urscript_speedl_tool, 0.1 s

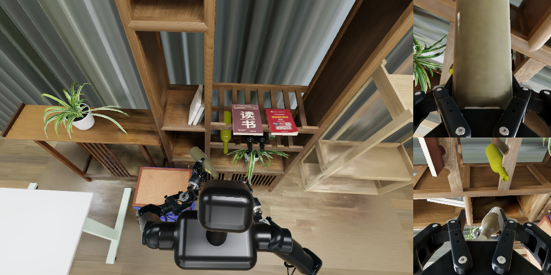R 199 1169 423, -36 7 93, 1 100 -8, 56. L -2 1223 571, 42 2 91, -35 -92 18, 75. Camera 897, 0 85 52, 100 0 0

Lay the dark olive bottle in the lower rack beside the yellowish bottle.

speedl(in_tool([-0.065, -0.017, -0.025, 0.01, -0.18, -0.06]), a=5) # right
rq_move(92) # right
speedl(in_tool([-0.145, 0.006, 0.044, 0.14, -0.37, 0.51]), a=5) # left
rq_move(152) # left
